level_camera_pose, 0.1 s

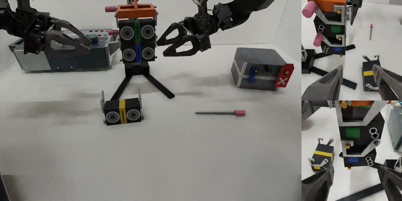R 33 184 472, -92 36 -18, -19 0 98, 67. L -151 149 398, 91 40 15, 15 3 -99, 43. Camera 315, -1 61 79, 100 2 0
R508546368408536482481500598067 L462537350591540515515503401043

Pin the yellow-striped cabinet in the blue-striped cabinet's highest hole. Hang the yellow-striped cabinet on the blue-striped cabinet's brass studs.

R520546359408536484483499599062 L465550339592537511515491402067
